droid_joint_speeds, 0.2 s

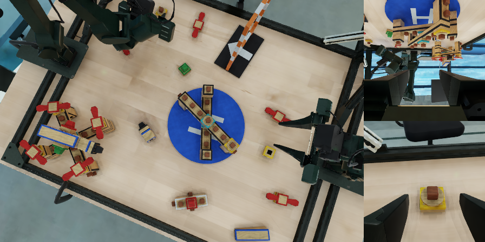R joints 26 102 27 25 -49 -43, -247 -234 43, -86 6 -50, 7 100 1, 49. L joints 6 25 25 -28 -1 0, 23 225 199, 9 -87 -48, 99 10 0, 49. Camera 158 31 766, -14 -7 -99, -38 93 -1

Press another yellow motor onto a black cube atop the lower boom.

[0.01, 0.04, 0.00, 0.05, 0.00, 0.03, 0.38, 0.00, 0.00, 0.00, 0.00, 0.00, 0.00, 0.38]
